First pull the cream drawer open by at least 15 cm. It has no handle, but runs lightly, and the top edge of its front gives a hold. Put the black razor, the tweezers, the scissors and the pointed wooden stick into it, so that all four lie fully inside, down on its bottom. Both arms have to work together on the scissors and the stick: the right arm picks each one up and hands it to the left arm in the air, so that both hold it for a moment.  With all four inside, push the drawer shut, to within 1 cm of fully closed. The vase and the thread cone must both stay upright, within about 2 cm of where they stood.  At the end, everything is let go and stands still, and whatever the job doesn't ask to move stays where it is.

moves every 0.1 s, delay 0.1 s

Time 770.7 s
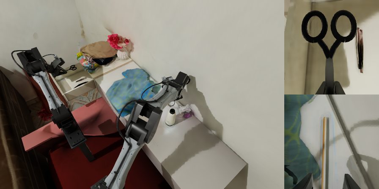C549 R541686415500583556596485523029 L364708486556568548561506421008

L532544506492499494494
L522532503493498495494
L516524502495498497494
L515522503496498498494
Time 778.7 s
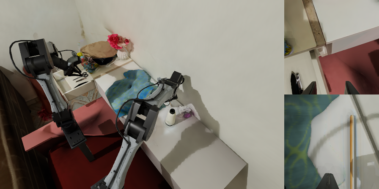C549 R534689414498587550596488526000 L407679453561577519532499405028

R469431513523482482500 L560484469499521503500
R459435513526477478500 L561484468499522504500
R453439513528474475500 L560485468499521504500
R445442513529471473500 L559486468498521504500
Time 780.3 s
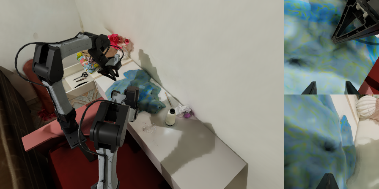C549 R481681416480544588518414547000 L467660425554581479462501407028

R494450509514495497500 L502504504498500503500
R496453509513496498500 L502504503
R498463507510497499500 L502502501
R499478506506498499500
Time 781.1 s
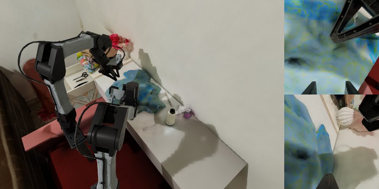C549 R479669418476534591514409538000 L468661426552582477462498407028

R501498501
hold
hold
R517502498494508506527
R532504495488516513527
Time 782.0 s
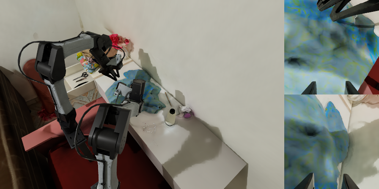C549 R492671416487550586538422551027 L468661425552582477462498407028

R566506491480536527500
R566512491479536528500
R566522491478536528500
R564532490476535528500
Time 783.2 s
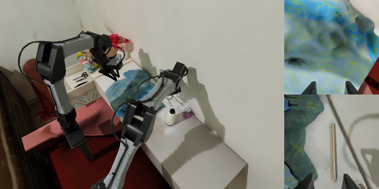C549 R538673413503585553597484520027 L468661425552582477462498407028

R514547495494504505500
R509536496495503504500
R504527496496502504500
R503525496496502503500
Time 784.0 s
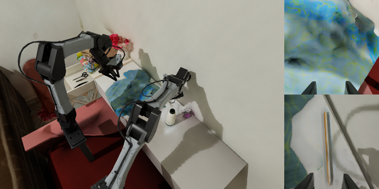C549 R542683412502587549598487518027 L468661425552582477462498407028

R500505497
R500498499
R499498499
R499498500
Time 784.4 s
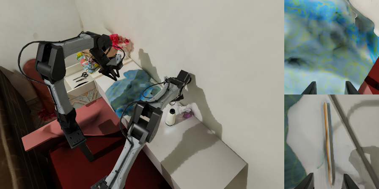C549 R543686412501588548598490517027 L468661425552582477462498407028

R499498500
R499498500
R499498500
R499498500
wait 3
R501510502
R503523504
R503530504499499500500
R500539500497499502500
R498541497496499502500
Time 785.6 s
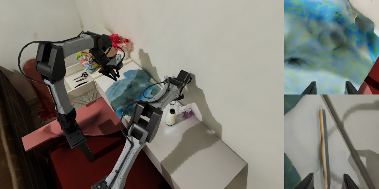C549 R544687414502586550598487517027 L468661425552582477462498407028

R497537496496499502500
R497532496497499501500
R497530496497499501500
R497527495497499501500
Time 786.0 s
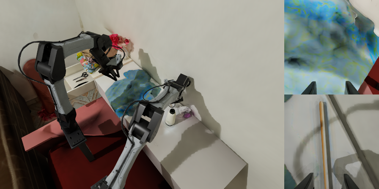C549 R544693414502587550598488517027 L468661425552582477462498407028

R497522496497499501500
R497520496497499501500
R498518497497499501500
R498518496497499501500
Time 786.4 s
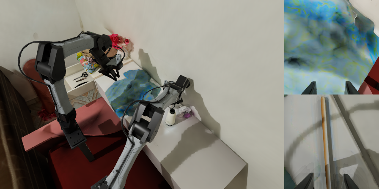C549 R544695414502587550598488517027 L468661425552582477462498407028

R498518497497499501500
R498517497497499501500
R498512498
R499505499
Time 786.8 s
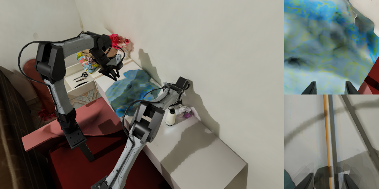C549 R543698413501588548598490517027 L468661425552582477462498407028

R500502499
R500502499
R500502499
R500502499
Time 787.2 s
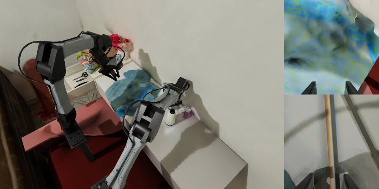C549 R543699413500588548598490518027 L468661425552582477462498407028

R500502499
R500502499
R500502499
R500502499
R500502499
R500502499
R500504499
R500505499
R500505499500500500473
R499505499499500500473
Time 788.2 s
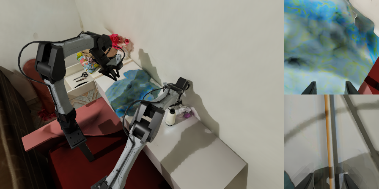C549 R543699413500587549598490519018 L468661425552582477462498407028

R499504498499500500492
R500503498
R500504498
R500504498
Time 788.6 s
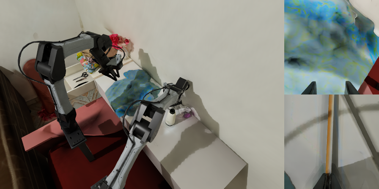C549 R543699413500587549598490519004 L468661425552582477462498407028

R500503498
R500503498
R500503498
R500503498
R500503498
R500503498
R500503498
R500503498
R500503498
R500503498
R500503498
R500503498
R500503498
R501492499501501499498
R502480501503501498498
R503467502504501496498
R504454504506501495498
R503444505507501495498
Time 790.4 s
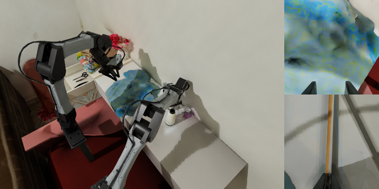C549 R543699413500587549598489519004 L468661425552582477462498407028

R502433506508500495498
R498423508508500496498
R495415511508500496498
R496413514509500495498
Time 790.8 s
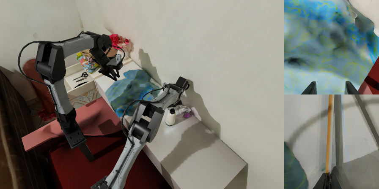C549 R542696410499590544598492518004 L468661425552582477462498407028

R496415516510500495498
R492423516511498494498
R489430516512497494498
R484437513511496494498
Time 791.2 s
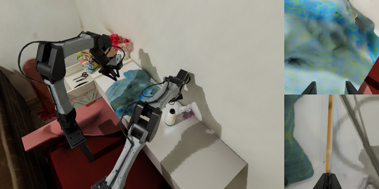C549 R541686410500590543598491519004 L468661425552582477462498407028

R481436511512495493498
R476438510513492490498
R472441511515490488498
R465447511517486485498
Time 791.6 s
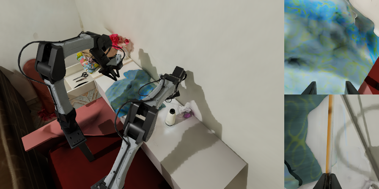C549 R536681411502588547596486523004 L468661425552582477462498407028

R461452510518483483498
R453456509519479480498
R447457509521476477498
R441458509523473474498
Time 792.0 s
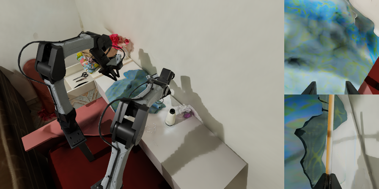C549 R524678414506579561587466535004 L468661425552582477462498407028

R437459509524471473498
R436461509523470472498
R436463509523470471498
R436464509524469471498
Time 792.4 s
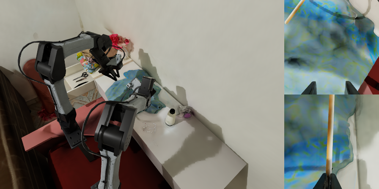C549 R505677416504562579562437547004 L468661425552582477462498407028

R436463509524469471498
R443464508522472474498
R449463507520475478498
R466464506515483486498
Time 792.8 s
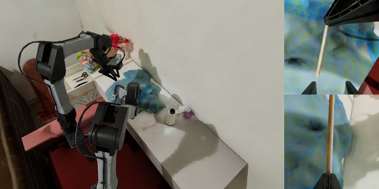C549 R487676417494545589528415545004 L468661425552582477462498407028

R479467505510489492498
R487468505508493496498
R490467505508495498498
R490467505508495500498
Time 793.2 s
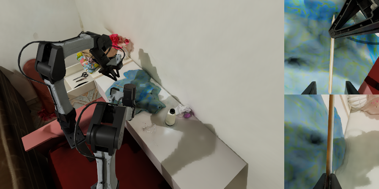C549 R483675417490542590516411543004 L468661425552582477462498407028

R490467505508495500498
R491468505508496500498
R494472505507497500498
R497481504504499500498
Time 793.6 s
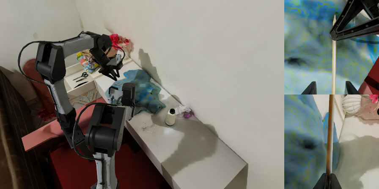C549 R481671418486538591514410540004 L468661425552582477462498407028

R500490504
R501494504
R501496502
hold
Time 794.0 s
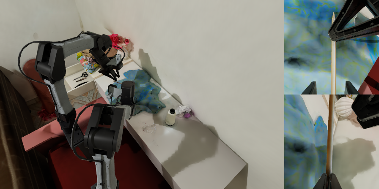C549 R480667419486536592514408538004 L468661425552582477462498407028

hold
hold
L500507498
L501515497
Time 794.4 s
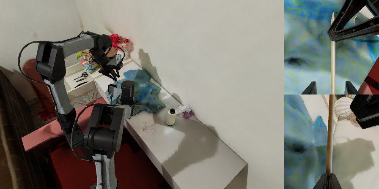C549 R480667419486536592514408538004 L468661425552582477462498407028

L502522493
L503525490498501501500
L504522489
L504518491
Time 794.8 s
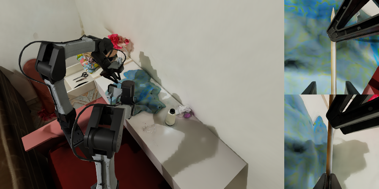C549 R480667419486536592514408538004 L470667425552582477461499408028

L502513493
L500509494
L498508496
L498508496
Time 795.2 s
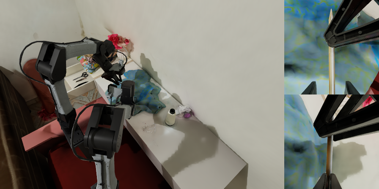C549 R480667419485536592514408538004 L471669424552582477461499408028

L498508496
L498507496
L498505496
L499503498
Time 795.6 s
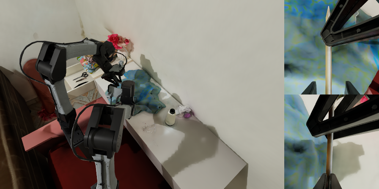C549 R480667419485536592514408538004 L470670423552582476461498408028

hold
hold
L500500500500500500473
L500500500500500500473
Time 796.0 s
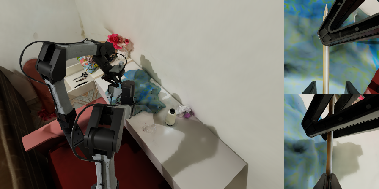C549 R480667419485536592514409538004 L470671423552582476462497408018

L500500500500500500492
hold
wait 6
R500500501501500500524
R500500501501500500524
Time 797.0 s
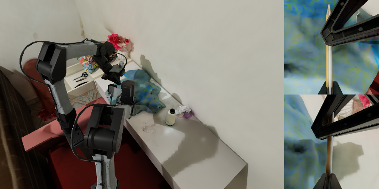C549 R480667419485536592514409538007 L470671423552582477462498408004

R500501500500500500516
R500502500
R500502500
R500502500
R500502500
R500502500
R501500494 L490500505
R501498488 L481500509
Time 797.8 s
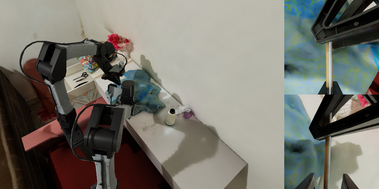C549 R480667419486535592514408537026 L470671423552582476461497408004

R503494477 L470501516502498500498
R504494468 L461502524503496499498
R505493459498500500533 L452506527503489499498
R508494453498500500533 L448511528503483499498
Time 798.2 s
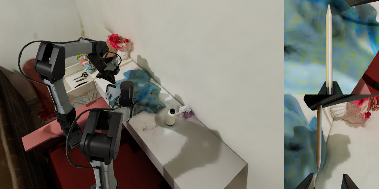C549 R480662413486533593514407535035 L461671426552582477466495406004

R510492449498499500515 L443513529503477499498
R509492449 L441510532504473499498
R506494455498498500500 L439508533505471500498
R504497461498497500500 L438507534504470500498
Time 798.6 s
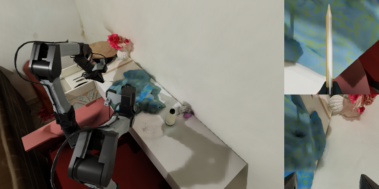C549 R483655399488533594516407535059 L442678435556582491492494400004

R502504469497497500500 L437508533503469500498
R502508474496497499500 L436509533502468500498
R500511482496497499500 L437513531501468500498
R500513488497498499500 L437516529499468500498
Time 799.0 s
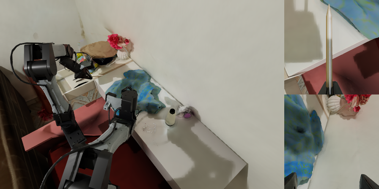C549 R484651391487532594516407534059 L421681446555582514526499403004

R500515491497498499500 L438518528497472500498
R501517492496498500500 L437518529497474500498
R501515493497498500500 L434515537500481501498
R501515493497498500500 L431509543502485502498
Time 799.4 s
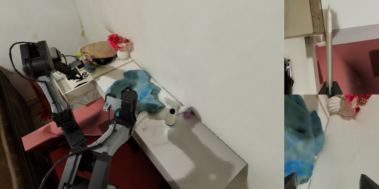C549 R484651390486533594515407535059 L402688453551582526552494415004

R500512494497499500500 L435509542503491503498
R500507497 L441510537503496503498
R500503498 L454516530503499503498
R500503499 L462521528504501503498
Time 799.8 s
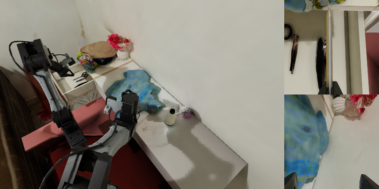C549 R484654388485535593515408537059 L384694465548582531561493421004

L476530522504501503498
L484536518504501503498
L493546515503500503498
L500554514502500502498
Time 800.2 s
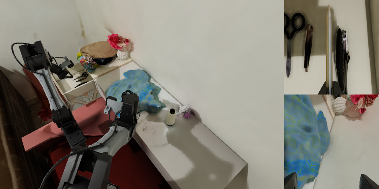C549 R484654388485535593515408537059 L378705470547582532561495421004

L503549508
L507542502
L506530503
L503524504
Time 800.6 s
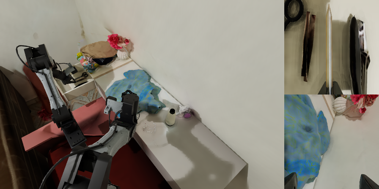C549 R484654388485535592515408537059 L379720473547582533561497421004

L501517502
L500511501
L499506501
L499505502
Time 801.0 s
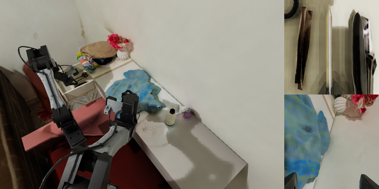C549 R484654388485535592515408537059 L380724473547582532561496421004

L499505502
L499505502
L499505500
L499504500
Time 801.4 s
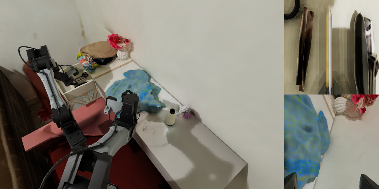C549 R484654388485535592515408537059 L380724474547582533561497421004

L498502500
hold
hold
hold
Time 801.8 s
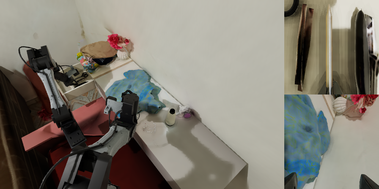C549 R484654388485535592515408537059 L380725474546582533561497421004

L499500501501500500521
L500500500501500500521
L500499500500500500514
hold
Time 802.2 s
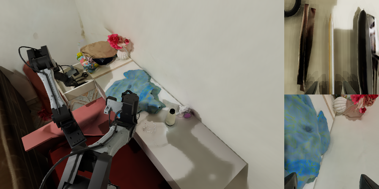C549 R484654388485535592515408537059 L379725474546582533561498421023

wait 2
L498490504502500501500
L496480508505500502500
L493465506505500502500
L490450504505500502500
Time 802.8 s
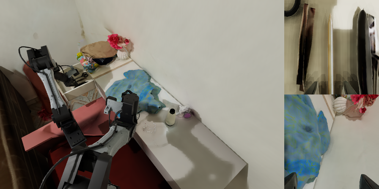C549 R484654388485535592515408537059 L379725474546582533561497421024

L485430500504500502500
L481418498505500502500
L475421496507500503477
L470429495509500505477
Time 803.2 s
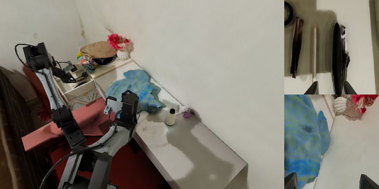C549 R484654388485535592515408537059 L380710469549583527561490421015

L469447483508501505494
L468460473507502505500
L465471459507502506500
L464479446505502506500
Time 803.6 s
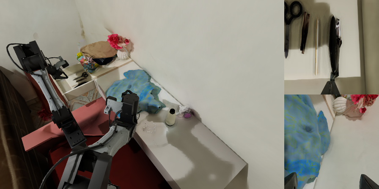C549 R484654388485535592515408537059 L372698461548583529562491422000

L465483440504503506500
L465485440504504507500
L471491448505504508500
L478498455505505508500
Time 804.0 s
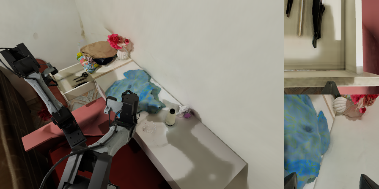C549 R484654388485535592515408537059 L363696441547583529564491424000

L490512465504505507500
L496523472504504506500
L502526480504503505500
L505524485503502504500
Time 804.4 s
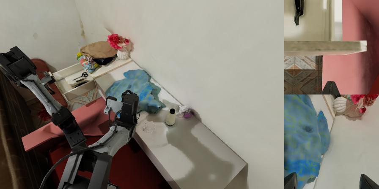C549 R484654388485535592515408537059 L362703430546584529562494422000

L510516496502502503500
L515509504
L525503517
L537498527
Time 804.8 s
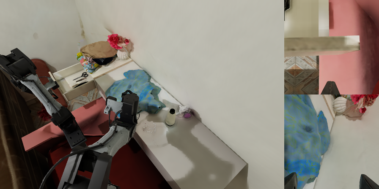C549 R484654388485535592515408537059 L366710428544585530561496421000

L544493534
L545488538502496500500
L550487541503496498500
L551487541503495497500
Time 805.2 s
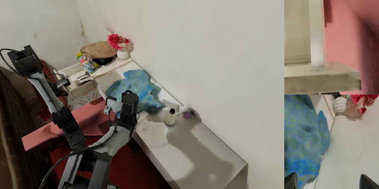C549 R484654388485535592515408537059 L379712438542587527558497418000

L550487540502495497500
L550486540502495497500
L548486539502495497500
L546487539502495497500
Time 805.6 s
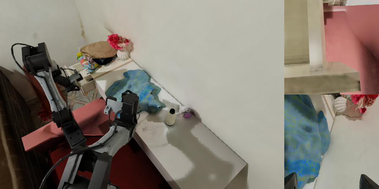C549 R484654388485535592515408537059 L395712450542587527558497418000

L536487535502495497500
L527488533502495498500
L520490529502495498500
L517492527503496499500
